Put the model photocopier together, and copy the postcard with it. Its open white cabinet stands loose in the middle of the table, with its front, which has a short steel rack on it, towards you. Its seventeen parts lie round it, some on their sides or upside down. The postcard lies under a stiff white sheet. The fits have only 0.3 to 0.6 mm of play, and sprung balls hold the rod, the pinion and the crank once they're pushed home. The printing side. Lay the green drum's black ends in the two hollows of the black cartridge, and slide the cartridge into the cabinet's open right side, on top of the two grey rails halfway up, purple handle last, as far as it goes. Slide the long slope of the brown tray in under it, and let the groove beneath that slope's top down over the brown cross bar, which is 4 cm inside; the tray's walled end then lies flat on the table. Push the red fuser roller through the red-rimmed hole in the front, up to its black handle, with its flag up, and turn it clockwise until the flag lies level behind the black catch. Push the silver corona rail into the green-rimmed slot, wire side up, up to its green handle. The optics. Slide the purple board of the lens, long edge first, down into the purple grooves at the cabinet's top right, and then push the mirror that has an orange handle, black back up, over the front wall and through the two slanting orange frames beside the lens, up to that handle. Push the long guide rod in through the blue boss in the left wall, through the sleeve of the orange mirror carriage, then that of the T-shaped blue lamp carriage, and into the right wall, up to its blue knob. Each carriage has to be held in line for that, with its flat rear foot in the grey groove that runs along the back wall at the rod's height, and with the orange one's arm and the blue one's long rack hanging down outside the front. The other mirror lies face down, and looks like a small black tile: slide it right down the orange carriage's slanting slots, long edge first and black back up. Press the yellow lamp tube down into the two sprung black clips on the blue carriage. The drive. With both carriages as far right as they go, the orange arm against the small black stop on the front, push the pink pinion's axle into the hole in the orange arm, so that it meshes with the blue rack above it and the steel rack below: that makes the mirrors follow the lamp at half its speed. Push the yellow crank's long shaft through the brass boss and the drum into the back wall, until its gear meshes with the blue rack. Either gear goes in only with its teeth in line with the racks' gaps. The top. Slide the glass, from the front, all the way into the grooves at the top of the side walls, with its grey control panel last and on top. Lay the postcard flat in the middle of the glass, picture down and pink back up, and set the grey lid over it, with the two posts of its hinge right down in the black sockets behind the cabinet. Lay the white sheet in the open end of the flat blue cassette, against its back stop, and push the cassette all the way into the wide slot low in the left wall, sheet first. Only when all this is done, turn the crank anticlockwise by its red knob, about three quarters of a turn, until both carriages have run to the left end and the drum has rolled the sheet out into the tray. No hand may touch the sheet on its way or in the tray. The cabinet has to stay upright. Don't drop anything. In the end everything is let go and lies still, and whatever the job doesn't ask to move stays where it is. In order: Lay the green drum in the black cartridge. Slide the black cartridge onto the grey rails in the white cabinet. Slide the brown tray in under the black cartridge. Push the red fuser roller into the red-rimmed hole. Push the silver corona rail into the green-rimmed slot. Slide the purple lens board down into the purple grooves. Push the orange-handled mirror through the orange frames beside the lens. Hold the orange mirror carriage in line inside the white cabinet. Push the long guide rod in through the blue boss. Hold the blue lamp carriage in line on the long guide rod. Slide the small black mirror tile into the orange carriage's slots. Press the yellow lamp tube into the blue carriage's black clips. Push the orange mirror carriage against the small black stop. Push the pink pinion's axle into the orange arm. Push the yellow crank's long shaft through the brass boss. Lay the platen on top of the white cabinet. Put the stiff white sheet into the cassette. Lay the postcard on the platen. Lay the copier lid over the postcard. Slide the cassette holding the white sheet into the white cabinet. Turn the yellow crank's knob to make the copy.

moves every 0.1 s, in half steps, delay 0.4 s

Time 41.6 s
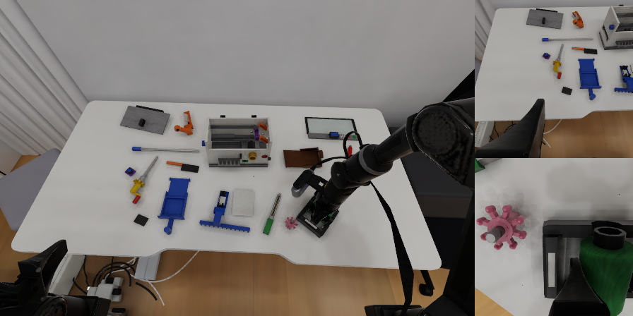C556 R559664310499600499564502577044 L422585270501565576600502497100

R496500510
R498500510
R498500510
R498500508
R498500506
hold
